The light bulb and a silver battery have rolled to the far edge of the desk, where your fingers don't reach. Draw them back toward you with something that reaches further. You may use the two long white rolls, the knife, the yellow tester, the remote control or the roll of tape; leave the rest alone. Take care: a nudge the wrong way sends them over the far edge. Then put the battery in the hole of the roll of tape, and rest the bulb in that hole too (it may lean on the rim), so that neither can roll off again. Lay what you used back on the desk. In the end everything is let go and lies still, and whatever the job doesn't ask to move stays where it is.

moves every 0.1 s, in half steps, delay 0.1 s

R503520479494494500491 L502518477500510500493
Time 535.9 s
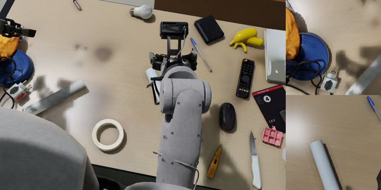C567 R525664355499558581600499501121e517658232 L407661373520582553596496471121e343633286

R505540457489488497491 L503536451500520500493
R509536462491492496494 L499534457498514501495
R506536461491492498486 L499534457501514502488e461474469
R504542453489486499486 L503538449502520501489e455466463
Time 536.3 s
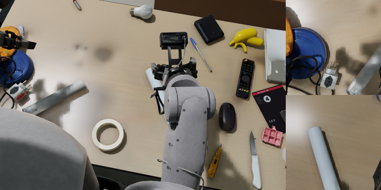C567 R526670349495563578600499508110e519657227 L408666366525582552592496461113e339633279

R510552445484486496491 L501550434499524502493
R510534462491492496500 L498534455497514503500
R508536461489492497487 L497532457499514502488
R506544453487488497487 L503538449501520502488
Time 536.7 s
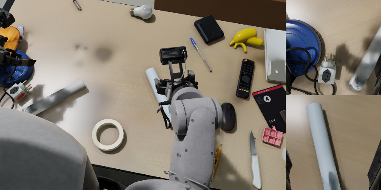C567 R526678340489569572599498517096e522655220 L409673357531582549586497449102e332627272

R508552446485486498492 L501550435499522502493
R509536462491490498500 L501532456498514501500
R509536462491492496486 L499534457498514501489
R506544453487488497486 L501538450500520500489
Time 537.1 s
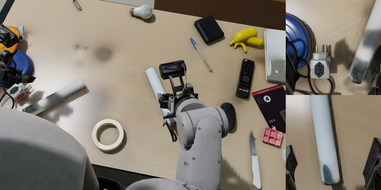C567 R527686332485574565597498525084e525652214 L410680347537582544579498438091e328624266

R508552444485486498491 L499548436499522502493
R509536462491492498500 L499532457499514502500
R505526472493494498493 L501532456499516502488
R502520477493494498493 L502534454502518501488
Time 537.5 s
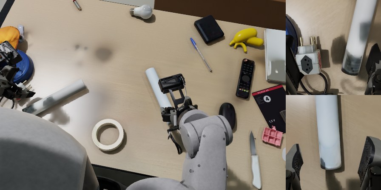C567 R528693323481579558595499533071e527650210 L410687338542582540570498429081e325619262

R504520478494494500500 L499540449499516502493
R504518482496496499500 L499532459498514501500
R505514486498498499500 L498524471498510501500
R502506491 L498520476499508502494
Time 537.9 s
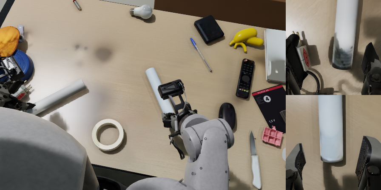C567 R529697320480581555593499536066e528648208 L411693330546581535562499421072e324616260

R503502495 L499516480501508502494
L499514482500506500500
L498512484498504501500
L498510486499504502500
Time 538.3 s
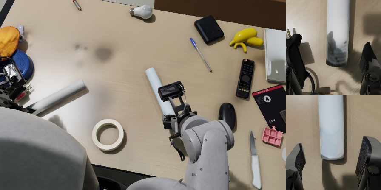C567 R529697319480581554593499536066e528648207 L411696327548581533558499419067e323615260

L499510490
L499510488500504500500
L501510487
L497508490498504501500
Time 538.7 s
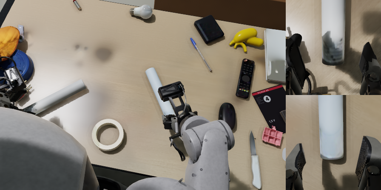C567 R529697319480581554593499536066e528648207 L411697325548582532556500417067e323615259

L498504494
hold
hold
hold
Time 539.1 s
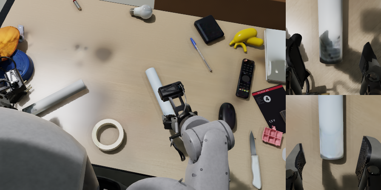C567 R529697319480581554593499536066e528648207 L411698324548582531555499416067e323615259

R499520504500498500495 L496520499500500500494
R500534506500498500495 L494536500500500500494
R499532502 L494532500
R498524501 L498524501
R498524501 L500522500
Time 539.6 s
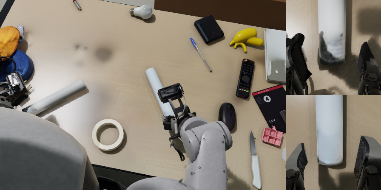C567 R529702320479581554593499537061e528648208 L410703324548582531555499416061e324617259

R498524501 L499522498
R498518501 L500516500
R498514501498500501493 L500512500500502500494
R498514501498500501493 L502512499500502500494
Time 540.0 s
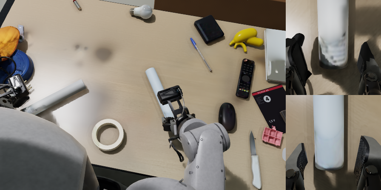C567 R529706320479581554593499537060e528649208 L409707324548582531555499416060e325619258

R498514501 L502512499
R498514501 L502512499
R498512501 L502512499
R496510501 L502508499
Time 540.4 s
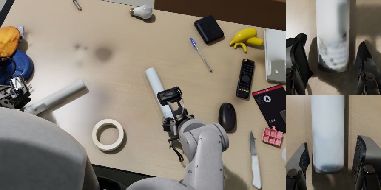C567 R529708320479582554593499537055e528649209 L409709324548582531554499416056e326620258

R496506501500500500494 L502504499500500500493
R498504501500500500494 L502500499502500499493
L502500499500500500495
hold
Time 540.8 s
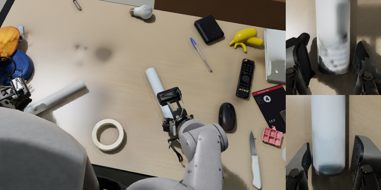C567 R529709320479582554593499537049e528649209 L409710324548582531554500416050e326621258

hold
hold
R498500501500500500460 L501500498500500500460
R498500501500500500460 L500500500500500500460
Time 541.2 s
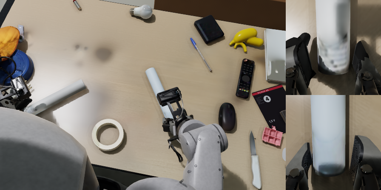C567 R529709320479582554593499537044e528649209 L409710324548582531554500416044e326621258

R500500500500500500463 L500500500500500500463
R500500500500500500463 L500500500500500500463
R500500500500500500463 L500500500500500500463
hold
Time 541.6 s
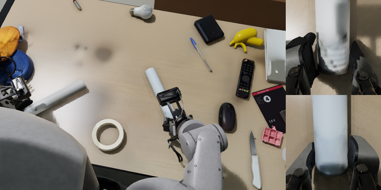C567 R529709320479582554593499537038e528649209 L409710324548582531554500416038e326621258

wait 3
R501466510 L500470508
R501434518 L500438516
R515414554505498495490 L505420550507498502490
R524418581507496488490 L507420573508496506490
R526444588507496486490 L510442582510494506490
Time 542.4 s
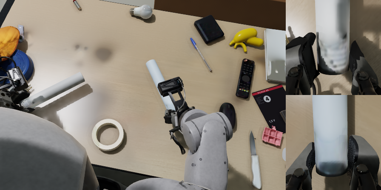C567 R530698325481583553593498538038e530651214 L410700329546583531555501417038e325619261

R522470581507496488490 L510466582512494505490
R524486574505496488490 L508484577510494506490
R515490550504496493490 L508488552507496504490
R516490552504496491490 L508488552505496505490
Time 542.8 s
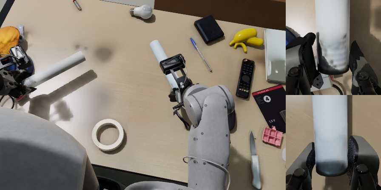C567 R534693340486582556591489540038e535653229 L411693344541583538558508419038e329625267

R519492563503496489490 L506490562506494507490
R522486575505496488490e524494566 L506486577510494506490
R516488552504498491490e522492544 L506488552507496502490
R517490549504496491490 L501490551505496505490
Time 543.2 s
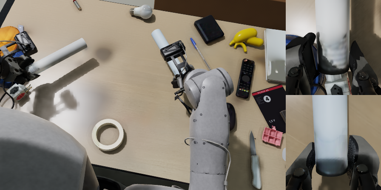C567 R537691352490582557589482542038e537653239 L412692355536583543561514422038e334630273

R521490561503496489490 L498490563506494507490
R526486574505496486490 L498486575508494506490
R515488554504496493490 L498490552507496504490
R512490551502498493490 L493492550505496505490
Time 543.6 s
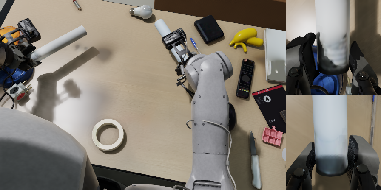C567 R541690363495581558586474544038e540651249 L411690367531583547562519424038e339633279

R517492562503498489490 L489492559505494505490
R518486574505496488490 L485486575508494506490
R514488550502496493490 L491490550505496505490
R508490552503498495490 L486492549505496505490
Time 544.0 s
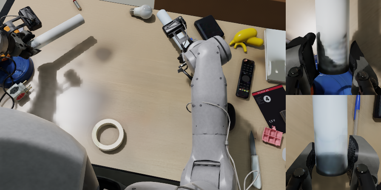C567 R545689375499580560583467546038e540648260 L409689378526582551564524427038e343634285

R508494566504498493490 L479494560506496507490
R504494578504496491490 L473490569508494506490
R502492553502496493490 L484490548507496502490
R493496552 L481492546505496503490
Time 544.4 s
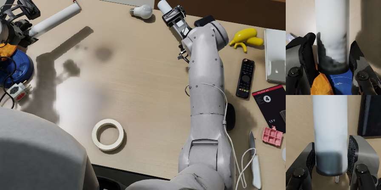C567 R546688387502579561580462547038e538644270 L405688388521581554565530430038e346634290

R486500564501498498490 L472494557505496505490
R481500574503498495490 L466490567508494506490
R485496552 L477492546505496503490
R484498540 L481494546503498503490
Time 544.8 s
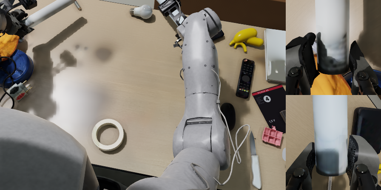C567 R544689399504578562578459548038e535639281 L400687399517580558566534433038e349632295

R482502540 L475494561505496505490
R475504546 L468492573508494506490
R483500529 L481494545505496503490
R494496510 L494502545502496501490
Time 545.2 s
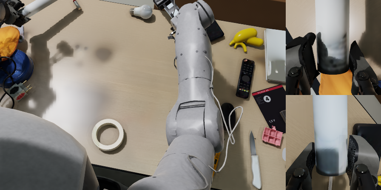C567 R540690406504578562578459548038e531635288 L395687409513579560566538436038e353631301

R501496502 L501508556503498503490
L501506556
L502504545504498501490
L500500529
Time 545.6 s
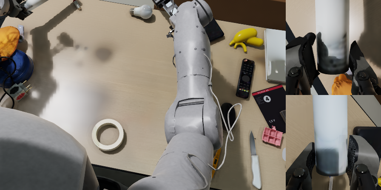C567 R540689407503578562578459548038e531634289 L395689419511578562567540437038e359629307

L504504522
L508504521
L511504518
L509502516
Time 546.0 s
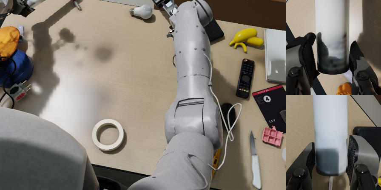C567 R540689407504578562578459548038e531634289 L395690423510577562567541438038e363628310

L508502514
L508502512501500502490
L507502511
L505500511
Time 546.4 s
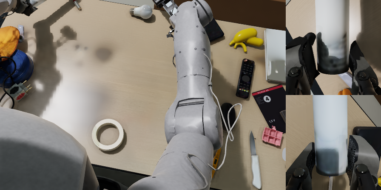C567 R540689407504578562578459547038e531634289 L397692425510578562567541438038e366627312

L505500511
L503498510
L502496506
L499496502
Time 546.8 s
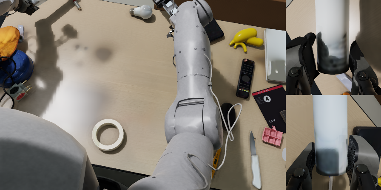C567 R540689407504578562578459547038e531634289 L398692427510578562567541438038e368627314

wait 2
L499498502
hold
R502530499500498500490
R503560497500494500490
R502552491
R498548494
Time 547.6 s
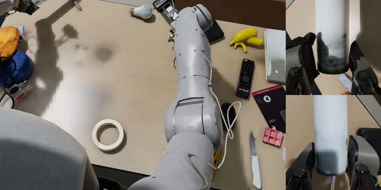C567 R541696407502578563577459549038e531634290 L398692427510578562566542438038e368627314

R496554501
R487552489
R477530485
R472512497500488500490
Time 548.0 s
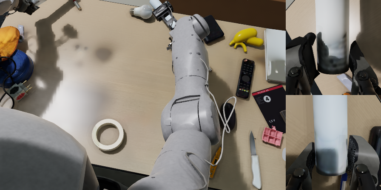C567 R540704406502578562577458549038e529633291 L398692427510577562567542438038e368627314

R472506505500478500490
R472502510499478498490 L494528500500506500490
R467500509499480498490 L487556499500514500490
R448502506498482501490 L488568493498512501490
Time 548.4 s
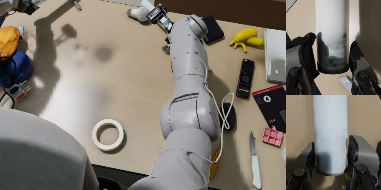C567 R535705407495578562570458558038e528632292 L397695428512577563565542436038e369627314

R437502505498482501490 L495560495498506501490
R430502502500476500490 L507540494
R433502497500472500490 L511528489
R439502489500468500490 L517512487
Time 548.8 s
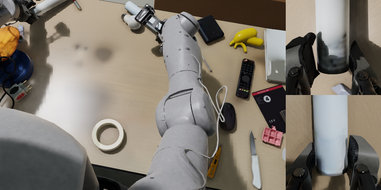C567 R523705407485578560560459568038e526631294 L396705427514577562562542434038e372627315

R442500485500464500490 L520508482500502500490
R447500481500462500490 L521504480498504499490
R453500478499460498490 L519504478
R455502473499462498490 L521504478495500495490
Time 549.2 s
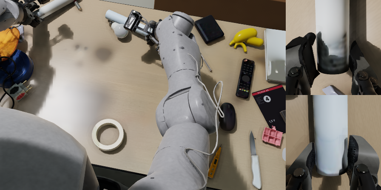C567 R510705404469578555540459582038e527630294 L399706424515577562561542433038e371629313

R456504468499462498490 L525506477494500491490
R458502466499462498490 L526506474491502490490
R460500465499462498490 L528506472491502488490
R465502462499462498490 L524504475488508487490
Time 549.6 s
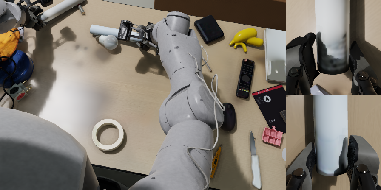C567 R500705398455578544516459590038e528629295 L404707419520579558563535430038e370630311

R469502461499462498490 L521506480486516485490
R476504463499466498490 L510502491489524489490
R480502466499470498490 L505502497490530492490
R485504469499474498490 L508502490493528496490
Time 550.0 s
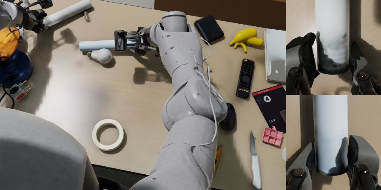C567 R493705390445578531492458590038e529626296 L408708415535581546554523419038e370628313

R488504470499478498490 L510500485498524499490
R491496488498484499490 L519500462500518500490
R491488505498488501490e470470529 L521502447498512501490
R518474504494504500490 L528504436498508499490
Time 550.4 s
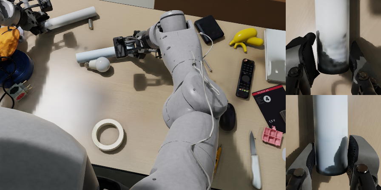C567 R490705386441578522479459589038e530624297 L411708411542582539541521411038e369626314

R550468493484518496490 L529502440
R554472492487518499490 L521502455
R553474488488518501490 L518502460
R555472481484522500490 L516500460e471506477
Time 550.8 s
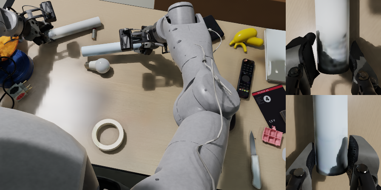C567 R498699386445581521487467594038e536621297 L415708401543582538539521410038e361631306

R556474485487520499490 L519500462e476504480
R567476480484520496490e558442493 L515504463
R573472478482522496490 L515504463
R570476483486518493490 L514502469
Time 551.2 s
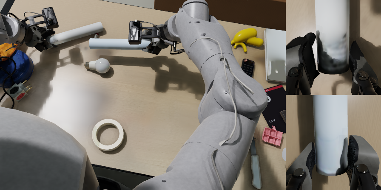C567 R507693382446582521504478597038e546614294 L418708394543582538539521410038e357632302

R557478487488516495490 L511496478
R548480487487514497490 L507492486
R531488492493508498490 L499468488497494497490
R518496499 L495454489495488495490
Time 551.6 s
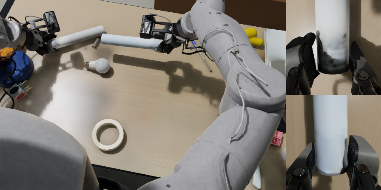C567 R517689379450584519514486598038e551606293 L419706390543582537540520410038e355633300

L496452493497488497490
L498462492497492497490
Re496480509 L500478494
Re495476512 L498482494498496499490
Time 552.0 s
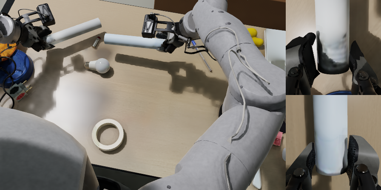C567 R518689379450585520515486598038e552604293 L418698389542582538546517413038e351632298

L498482492496494499490
L500480494497496497490
L500486494499496496490
L500490494
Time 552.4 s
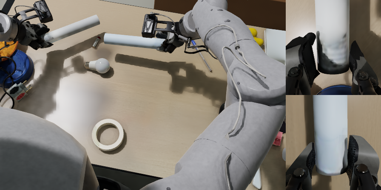C567 R518688379451585519514486598038e552601294 L418695388542582538550515414038e350632297

Re492478510 L500490494498498499490
Re493476512 L500488494
R506502498 L498488494498496499490
L501492496
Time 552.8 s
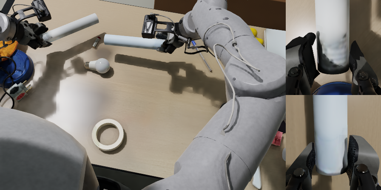C567 R518689379451585519514486598038e551599296 L418693387542582538551514415038e349632296

L501496498
hold
hold
hold
